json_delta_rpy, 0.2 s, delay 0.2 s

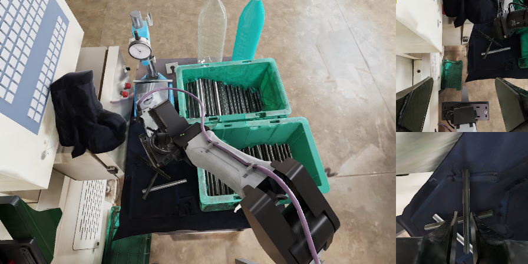R 337 111 56, 19 63 -76, 65 -66 -39, 17. L 155 234 369, 81 -1 -59, -1 -100 0, 87. Camera 107 -10 706, 43 -2 -90, -5 -100 0

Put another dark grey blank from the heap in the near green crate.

{"right": {"position": {"x": 4.9, "y": 3.6, "z": -1.1}}}
